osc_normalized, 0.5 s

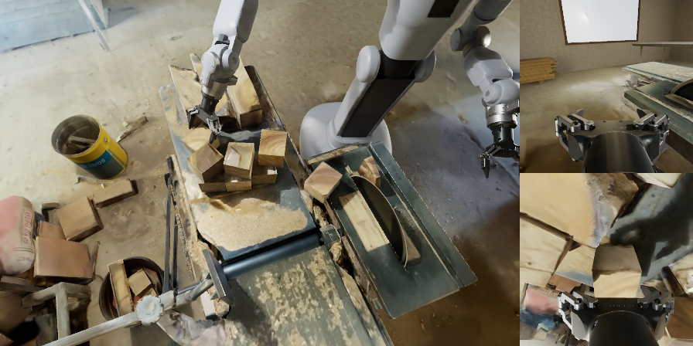R 350 -766 70, 35 -35 -87, 67 74 -3, 102. L 539 227 113, 95 -12 -27, -13 -99 -3, 102. Camera 923 -545 918, -45 0 -89, 0 100 0

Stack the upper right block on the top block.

[0.024, 0.216, 0.467, -0.212, 0.211, -0.106, -1.00, 0.000, 0.000, 0.000, 0.000, 0.000, 0.000, -1.00]
